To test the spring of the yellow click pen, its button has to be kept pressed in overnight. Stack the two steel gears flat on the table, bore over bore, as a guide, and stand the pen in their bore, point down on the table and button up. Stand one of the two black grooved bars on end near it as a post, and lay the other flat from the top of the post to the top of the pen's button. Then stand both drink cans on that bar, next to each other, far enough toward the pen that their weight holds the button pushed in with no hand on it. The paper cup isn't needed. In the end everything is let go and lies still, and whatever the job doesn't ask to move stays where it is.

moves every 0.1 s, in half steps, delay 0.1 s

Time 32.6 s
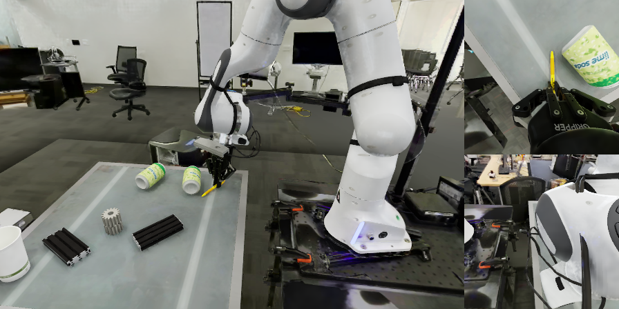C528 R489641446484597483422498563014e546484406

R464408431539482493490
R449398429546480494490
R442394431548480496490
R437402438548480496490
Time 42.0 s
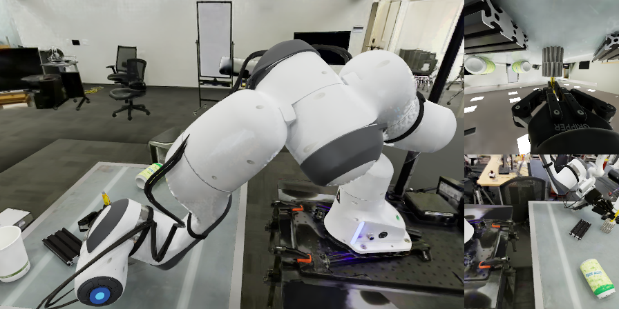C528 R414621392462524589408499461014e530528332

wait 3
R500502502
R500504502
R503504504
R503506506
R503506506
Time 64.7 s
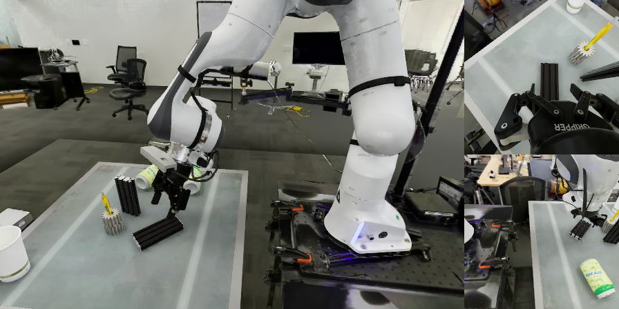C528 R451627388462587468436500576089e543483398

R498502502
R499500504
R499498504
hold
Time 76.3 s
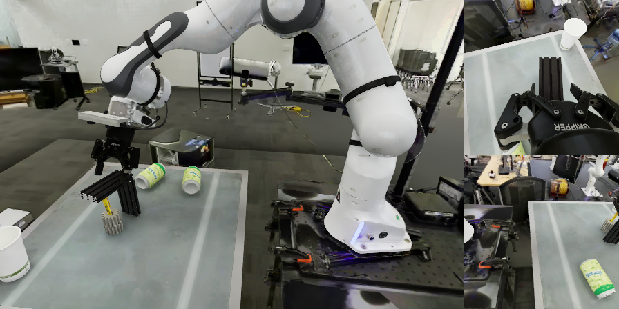C528 R415603399478585451408499540088e533494404

R529450517
R535456537507498495500
R540460558511498492500
R539470548509498490500
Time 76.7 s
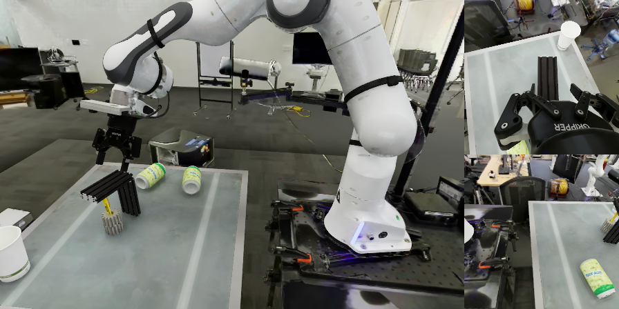C528 R416598403478586453408498540088e535492404

R536490557507498491500
R531508564507500491500
R527522575509500490500
R524530583509498490500
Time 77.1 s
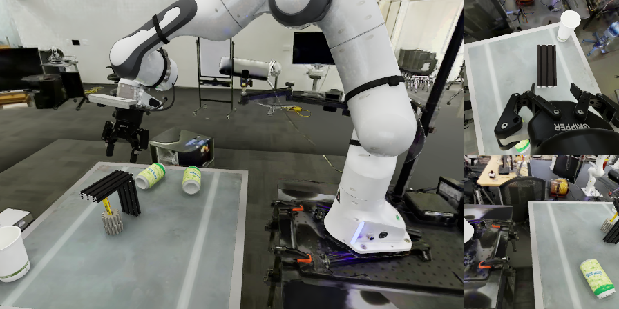C528 R420597413480588458408498540088e537491405

R521534586507498493500
R514536585507496493500
R511534587507494493500
R509532588507494493500
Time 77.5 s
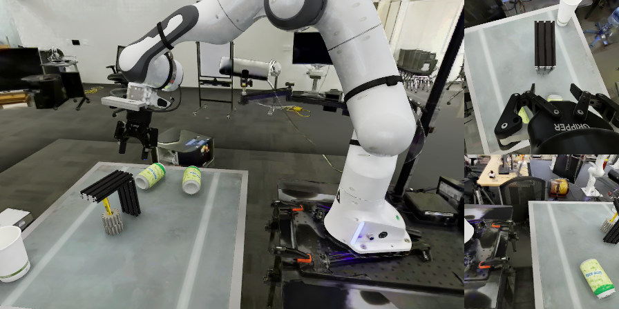C528 R424602428482591463409499541088e536493409

R507530588507494495500
R507528590507494495500
R508528592507494495500
R507526590505494493500
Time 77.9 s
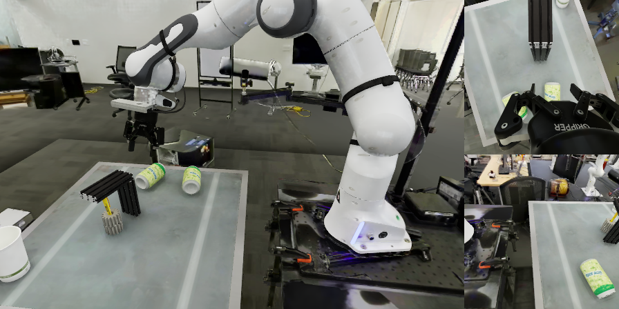C528 R426607442484593468409499541088e534497412

R502518562503494495500
R501518557503494495500
R500518549505494495500
R502518546505494495500
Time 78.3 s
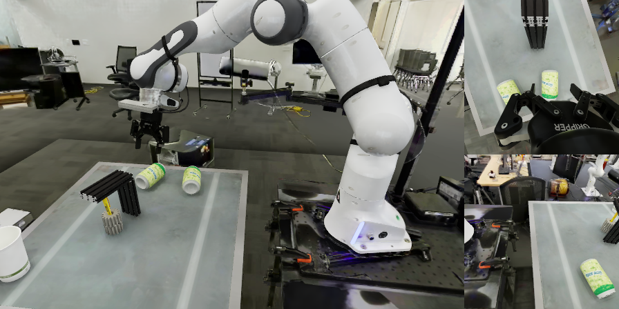C528 R427610452486595471409499541088e532501415

R501516540503494495500
R501520530503494495500
R500522522503494495500
R500522514503496495500
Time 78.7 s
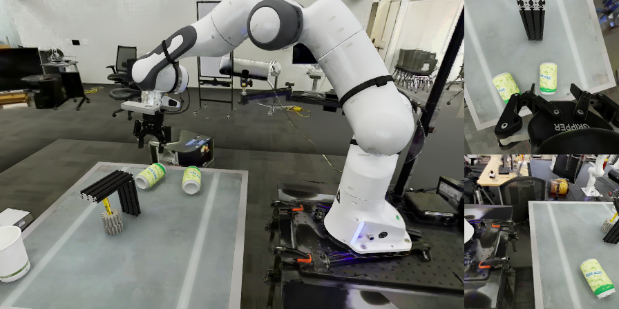C528 R428612457487596474409498541088e531503417

R498522513503496495500
R496520511503496495500
R493514509
R493516505
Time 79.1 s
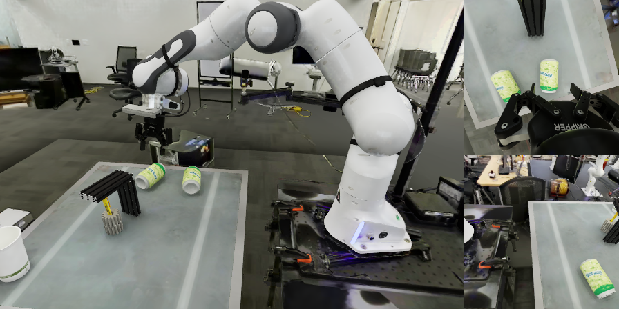C528 R429615458488596475408500540088e530505417

R492518503504496497500
R494514503
R492510503
R490506504
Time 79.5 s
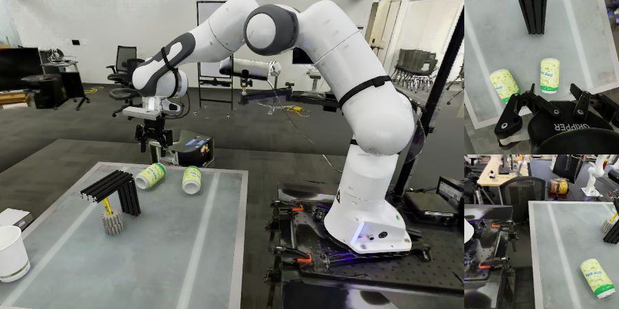C528 R429617458489596475408500539088e530506418

R490504504
R490504504
R493504505
R492504503
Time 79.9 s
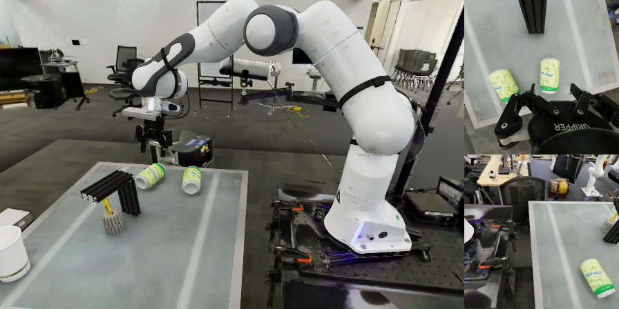C528 R428617458490596475408500539088e529506418

R494504503
R496502501
hold
hold
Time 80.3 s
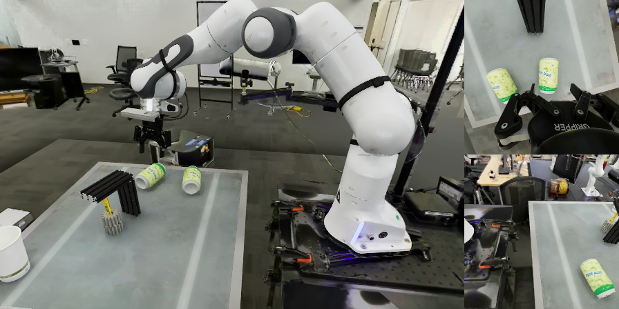C528 R427618459490597476408500538088e529507417

hold
R504498499
R504498499
R504498497
R504498497
R504498497
R504498497
R504498497
R504498497
R504498497
R504498497
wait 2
R501522496
R501548492
R498576490500502500500
R494598487
